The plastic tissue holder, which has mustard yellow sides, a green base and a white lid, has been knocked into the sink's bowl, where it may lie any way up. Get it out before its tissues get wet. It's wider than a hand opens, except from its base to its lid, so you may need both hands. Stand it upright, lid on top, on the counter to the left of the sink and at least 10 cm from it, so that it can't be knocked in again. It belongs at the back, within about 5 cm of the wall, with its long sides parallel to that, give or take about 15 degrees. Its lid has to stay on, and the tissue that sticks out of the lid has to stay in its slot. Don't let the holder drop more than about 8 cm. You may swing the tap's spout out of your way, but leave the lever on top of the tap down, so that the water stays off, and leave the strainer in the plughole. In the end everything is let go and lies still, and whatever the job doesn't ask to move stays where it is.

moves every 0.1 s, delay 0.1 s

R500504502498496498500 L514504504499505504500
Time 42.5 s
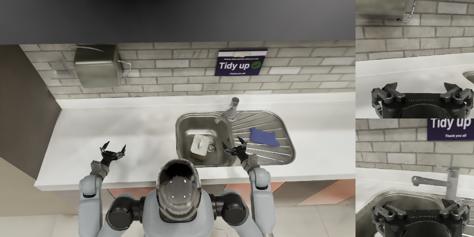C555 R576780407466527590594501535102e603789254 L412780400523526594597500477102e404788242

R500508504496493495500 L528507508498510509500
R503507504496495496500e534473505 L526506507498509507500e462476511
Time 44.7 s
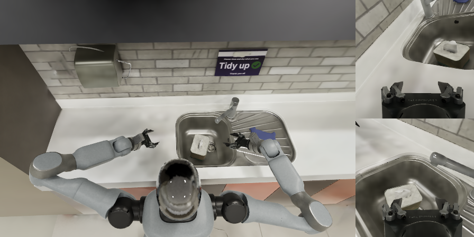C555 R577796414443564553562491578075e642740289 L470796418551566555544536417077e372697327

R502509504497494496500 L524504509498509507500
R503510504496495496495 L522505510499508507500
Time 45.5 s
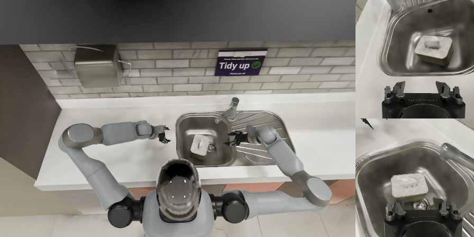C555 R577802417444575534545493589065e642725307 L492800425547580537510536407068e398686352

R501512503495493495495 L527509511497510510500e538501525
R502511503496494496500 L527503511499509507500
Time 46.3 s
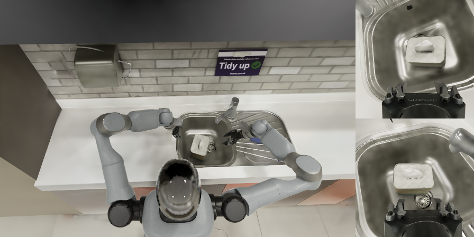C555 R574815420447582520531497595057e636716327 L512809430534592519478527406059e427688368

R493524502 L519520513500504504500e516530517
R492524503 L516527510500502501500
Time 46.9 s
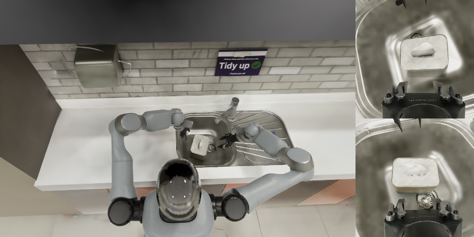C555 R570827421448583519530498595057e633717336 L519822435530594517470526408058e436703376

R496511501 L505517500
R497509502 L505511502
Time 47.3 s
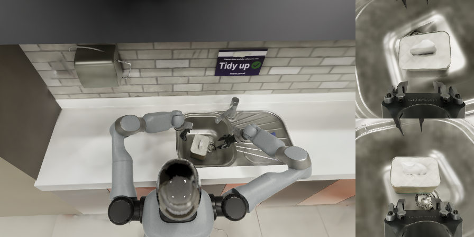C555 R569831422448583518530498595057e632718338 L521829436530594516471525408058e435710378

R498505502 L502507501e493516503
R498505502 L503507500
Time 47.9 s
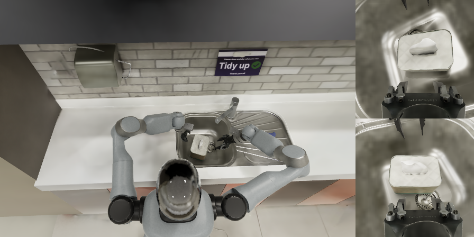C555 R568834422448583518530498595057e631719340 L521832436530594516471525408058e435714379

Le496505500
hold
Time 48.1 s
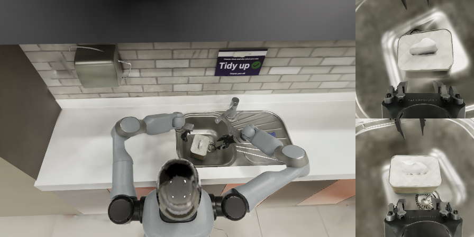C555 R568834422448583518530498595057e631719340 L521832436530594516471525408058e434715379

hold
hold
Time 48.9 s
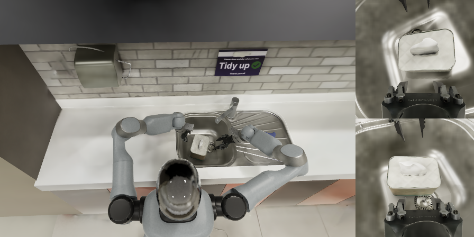C555 R565838424446582519530498595057e630721343 L523837436530594516471525408058e436718379

R493522501500499501500 L503521502500500502500
R489526506501499502500 L505526506
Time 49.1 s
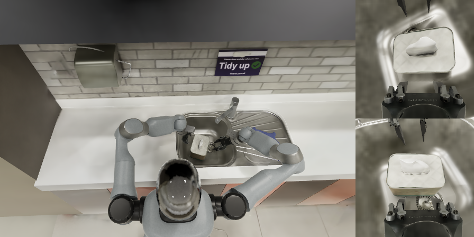C555 R564841425446582519530497595057e628723346 L523840437529594516471525407058e439722380

R492523501 L504523501e507521502
R494520502499500501500 L502520502500499501500e505519501
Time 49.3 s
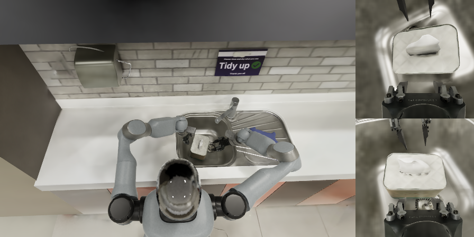C555 R562847424445581518529499596057e626725349 L525846436528595516470524408058e441725380

R493519506 L504518505
R492521503499499501500 L505520502500499502500
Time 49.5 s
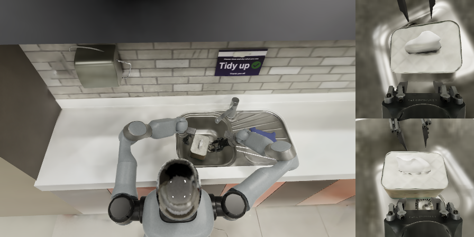C555 R560851426444581518529499596057e624728351 L526849438528595516472524407058e442729381

R495513502 L502513502
R495509502 L503507501
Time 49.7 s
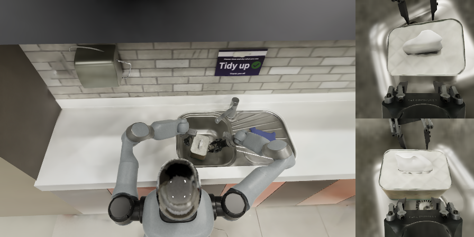C555 R559854426443581517529499596057e623730353 L527852438527595516472524407058e444731381

R493507503e491498512 L503506500
R493507502e490497512 L504506498
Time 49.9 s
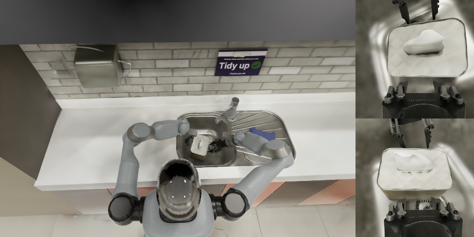C555 R557855427443580518529500596057e621730355 L527853438527595516472524407058e445732381

R496505501 L505504498
R496501501 L505502499
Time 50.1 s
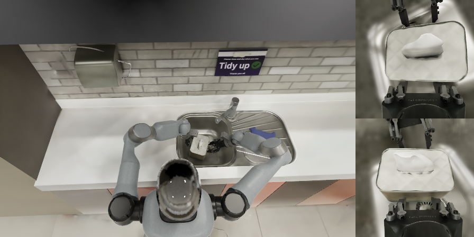C555 R556856427443580518529499596057e620730357 L528854438526595516472524407058e446732381

R495500501 L506501498
R492499501 L508501496
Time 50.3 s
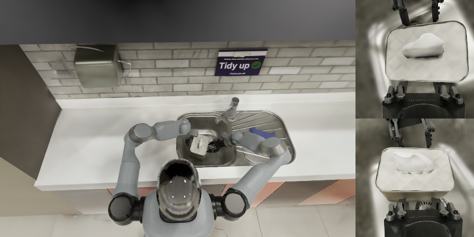C555 R556856427444581518529499596057e619730358 L528854438526595517472524407058e447732381

R490499502e492495509 L511501494
R489498501e492494509 L512501493
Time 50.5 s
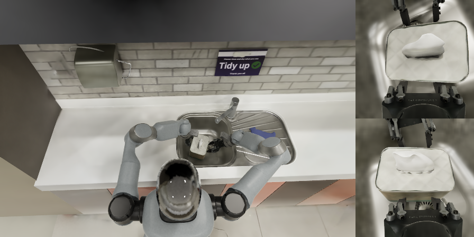C555 R556857428444581518530500595057e618729358 L528854439525595517473524407058e447733381

R490497501 L512501493
R490496501 L511501492
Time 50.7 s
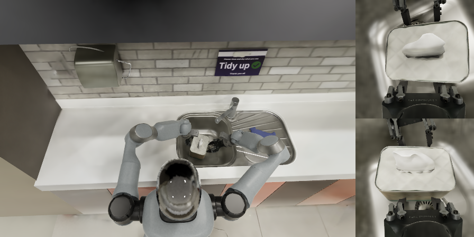C555 R556857428445582518530499596057e617728359 L528854439524595518473524407058e447733381

R490496500501499503500 L511501491
R490496500501499503500 L511500491
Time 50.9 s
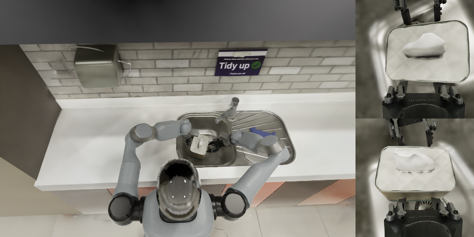C555 R556857428445581518529499596057e617728359 L528854439524595518473524407058e448733381

R490495500 L511500491
R490495500 L511500491
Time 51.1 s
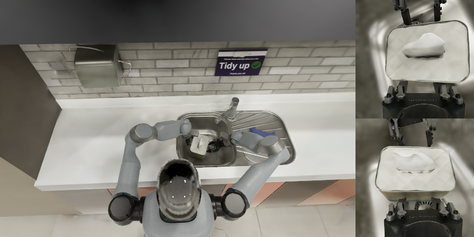C555 R556857428444581518529499596057e617728359 L528854439524595518473524407058e448733381

R490496500 L511500491
R490496500 L511500491
R490495500 L511500491
R490495500 L511500491
R490496500 L511500491
R490496500 L511500491
R490495500 L511500491
R491481500 L510486491
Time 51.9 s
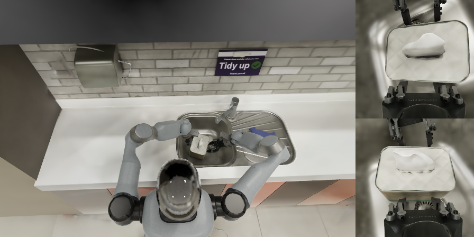C555 R556857428444581518529499596057e618728359 L528854439524595518473524407058e447732381

R491466499 L510471492
R490455500 L508460492499502498500
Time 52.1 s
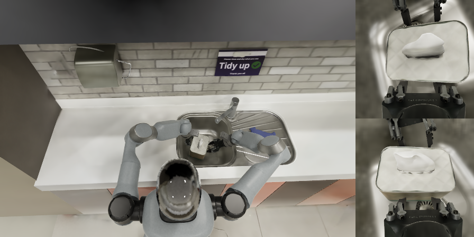C555 R556852427444581518530500596057e619725357 L528849439524595517473524407058e446729381

R488453498 L507458490499503498500
R484451493501501501500 L503455485499504498500
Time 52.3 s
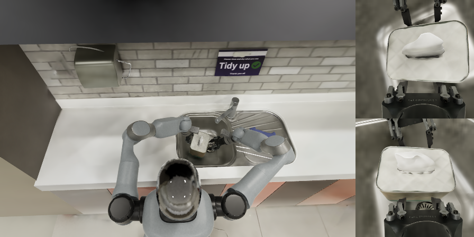C555 R555844427444581518530499595057e621720354 L527841439525595517472524407058e444723380

R481448490501502501500 L500452483499504498500
R478445488501502502500 L497451481499505498500
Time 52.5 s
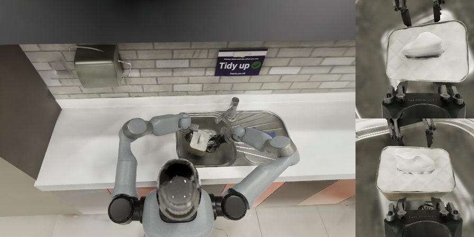C555 R552832424445581519532499595057e625714348 L525829437525595517470525408058e438715379

R478445488501502502500 L497452481499505498500e476473493
R478445488501502501500 L497452481499505498500e477474492
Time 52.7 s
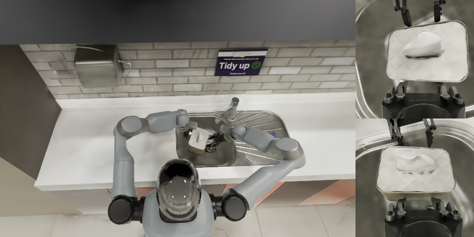C555 R550825423446581520534499594057e627711344 L523821435526595517469525408058e435710378

R478445488501502501500 L498452481499505498500
R472447488502503502500 L492454483499507498500
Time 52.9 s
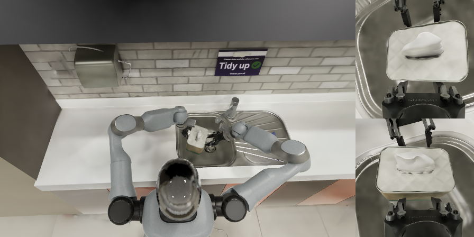C555 R547815420447582521536500593057e629708339 L520812433527595516467525409058e430705375

R467449489502505501500 L487456485499508498500
R460461491502505501500 L482470489500509498500
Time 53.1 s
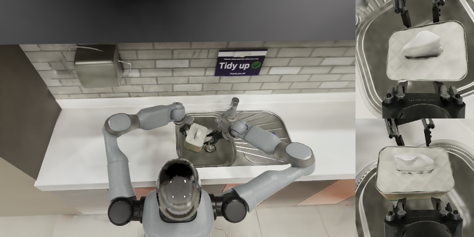C555 R543807418448582524541499591057e630706336 L516803431528595515463525410058e425699373

R458472494503505501500 L480481492500511498500
R460480494502505501500 L480490490499510498500
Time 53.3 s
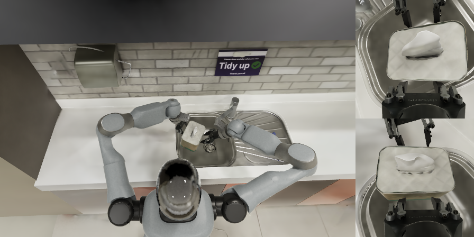C555 R536803416450582527546498589057e629704336 L510799432530594514458526413058e420697370

R458485496502506500500 L480494494499510498500
R457490498502507500500e478477524 L478499495499511498500
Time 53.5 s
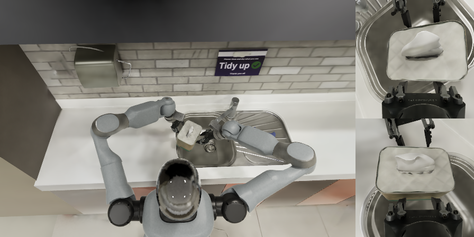C555 R530801415453583531552498586057e627702339 L505797432531594513453527416058e415696368

R457492498502506500500e473473527 L477502495498511498500
R460493501503506499500 L479502496498510497500
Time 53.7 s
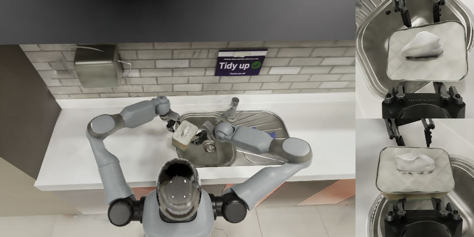C555 R522800414455583533556498583057e622698344 L498797433532594511448527419058e411696366

R459494503503507500500 L478502497499510498500
R457494502503507501500 L476503497499510498500
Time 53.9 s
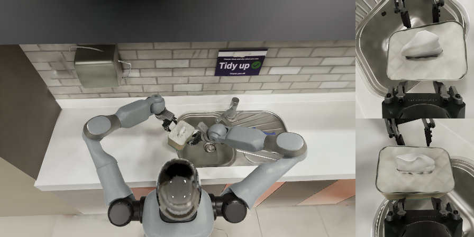C555 R515801414458583536561497579057e617695349 L492797433534594509443528423058e407697365

R457494503503507500500e461482529 L477503497499511498500
R457493504503507500500e457481529 L477504498499510498500
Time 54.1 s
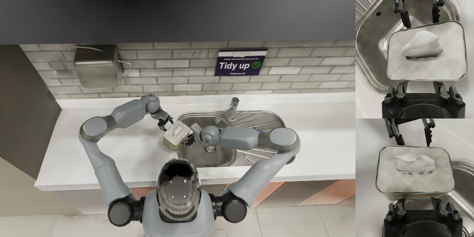C555 R507801413461584538566497575057e609693355 L486797434535593507438529427058e404698363

R459493505503507500500 L477504498499510498500
R459494506503508500500 L477504498498510498500
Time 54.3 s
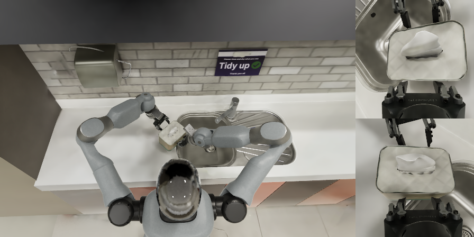C555 R500801412464584541570495571057e601690361 L480798434536593505433529432058e401700362

R459494507503508500500 L476504499498509498500
R461493508504507500500 L478504499499508498500
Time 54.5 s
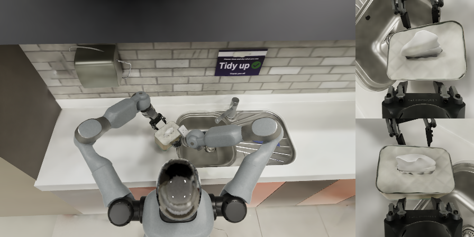C555 R493802411468584543575494566057e592689366 L475798435537593502429529436058e399701361

R472493509503505501500 L487503498499506498500
R478496509503504501500 L492506497499505499500
